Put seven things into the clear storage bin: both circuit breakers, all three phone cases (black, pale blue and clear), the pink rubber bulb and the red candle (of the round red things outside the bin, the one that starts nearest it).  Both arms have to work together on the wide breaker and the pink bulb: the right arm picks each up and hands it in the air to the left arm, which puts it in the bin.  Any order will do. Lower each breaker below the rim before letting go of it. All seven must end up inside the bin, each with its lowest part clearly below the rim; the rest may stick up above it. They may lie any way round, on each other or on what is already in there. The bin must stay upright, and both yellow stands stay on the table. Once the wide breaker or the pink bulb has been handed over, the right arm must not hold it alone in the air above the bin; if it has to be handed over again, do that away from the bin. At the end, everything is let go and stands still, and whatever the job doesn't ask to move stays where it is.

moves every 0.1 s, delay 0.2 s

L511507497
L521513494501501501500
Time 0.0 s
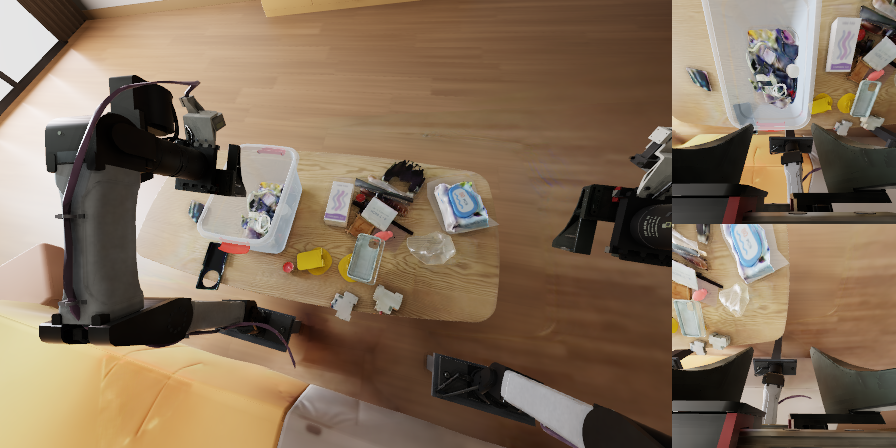C565 R601608286509589545598501479087 L429607323509588546598501481087

L539523488
L550525482504501501500
L556530478505499501500
L557533479505497501500
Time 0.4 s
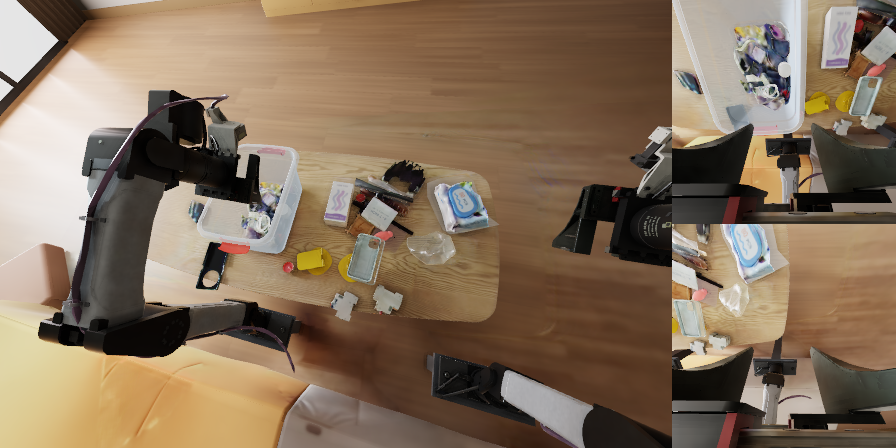C565 R601608286509589545598501479087 L438615321510589544597501476087

L556536480505495502500
L555536482505494502500
L555536483506493501500
L556537485506493501500
